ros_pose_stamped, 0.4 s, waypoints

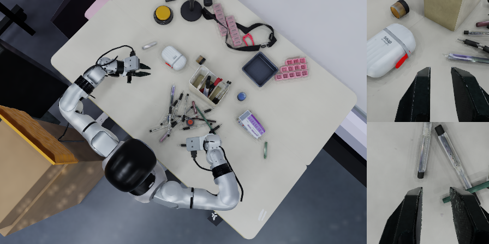R 232 -131 81, -3 6 -100, 70 71 2, 22. L 300 226 133, 55 -66 -51, -77 -64 1, 17. Camera 138 -98 1328, 8 8 -99, 63 -77 -1
right_pose: {position: {x: 0.2319, y: -0.1305, z: 0.0812}, orientation: {x: -0.380, y: -0.925, z: -0.022, w: 0.025}}
right_gripper: {position: 0.0220}
left_pose: {position: {x: 0.3001, y: 0.2258, z: 0.1328}, orientation: {x: 0.787, y: -0.366, z: 0.449, w: 0.213}}
left_gripper: {position: 0.0168}

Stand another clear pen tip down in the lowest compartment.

right_pose: {position: {x: 0.2172, y: -0.1350, z: 0.0585}, orientation: {x: -0.453, y: -0.891, z: -0.006, w: 0.031}}
right_gripper: {position: 0.0235}
left_pose: {position: {x: 0.3003, y: 0.2258, z: 0.1328}, orientation: {x: 0.787, y: -0.365, z: 0.449, w: 0.213}}
left_gripper: {position: 0.0166}
